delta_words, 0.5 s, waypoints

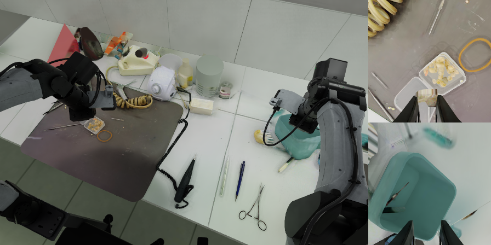R 360 581 334, 25 92 31, 50 -40 77, 24. L -309 614 380, -4 97 25, 22 25 -94, 17. Camera 720, 0 88 48, 100 0 0

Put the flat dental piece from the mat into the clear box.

R left 85 up 21 away 8 tipaway 5 ccw 3 tipleft 8 open 1 L left 16 down 49 near 2 tipnear 7 tipleft 6 close 4
